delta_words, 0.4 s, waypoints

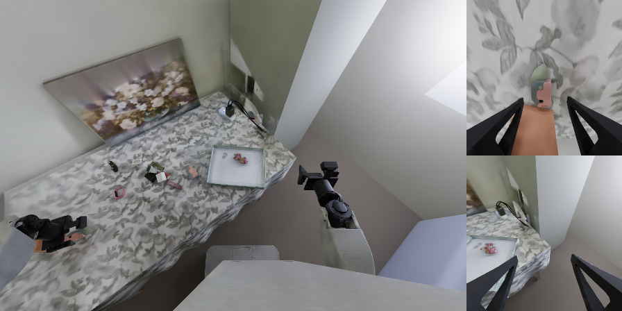R 319 605 289, 2 36 93, 100 -2 -2, 89. L -686 771 54, -7 100 -3, 40 0 -91, 74. Base. Head 0 60. Camera 825, 0 87 50, 100 0 0

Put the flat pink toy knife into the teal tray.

R right 0 tipaway 0 L left 7 down 3 away 4 tipaway 1 cw 1 open 1 B500500500
